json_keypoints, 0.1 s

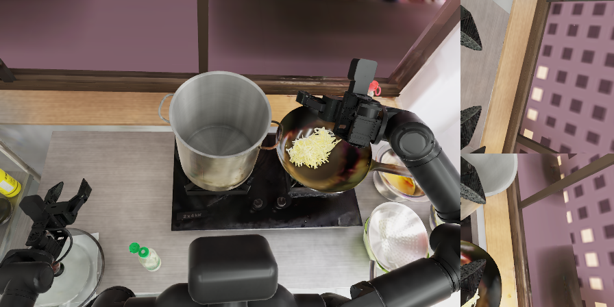R 556 -259 624, 77 13 -62, 0 -98 -19, 74. L 436 471 306, 93 -2 -36, 6 -97 22, 74. Camera 0 37 1347, 46 -7 -89, -3 -100 7
{"right": {"points": [463.0, -274.2, 698.3, 555.7, -213.0, 632.9, 556.1, -305.4, 614.8]}, "left": {"points": [323.6, 473.2, 349.1, 438.6, 425.2, 316.2, 432.5, 516.4, 295.5]}}

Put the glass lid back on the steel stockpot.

{"right": {"points": [463.1, -274.3, 698.3, 555.7, -212.5, 632.8, 556.2, -306.0, 614.5]}, "left": {"points": [241.1, 539.4, 282.5, 360.3, 504.7, 247.5, 345.6, 597.2, 233.7]}}
